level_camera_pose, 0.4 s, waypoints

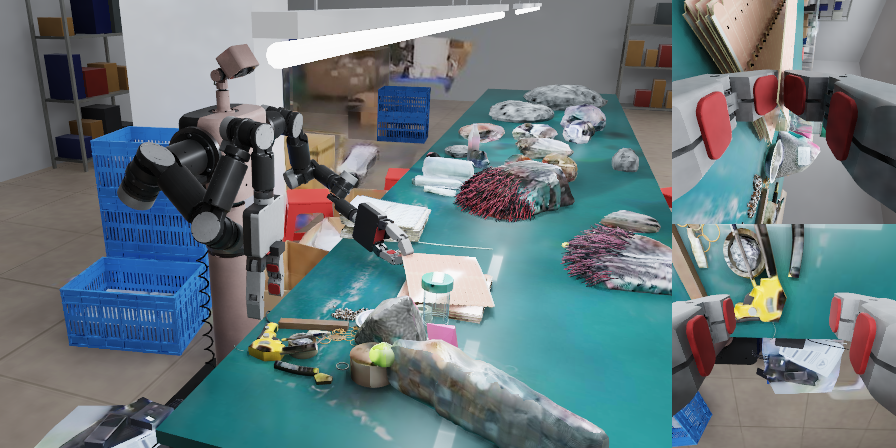R -171 694 1335, -2 100 1, -33 1 -94, 106. L 238 776 1819, 59 22 -78, 13 -98 -17, 8. Camera 859, 0 34 94, 100 0 0
R457673584498600501467501406106 L559694705559522422513402483008

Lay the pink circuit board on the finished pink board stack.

R458673584 L559696705559523423514403481008
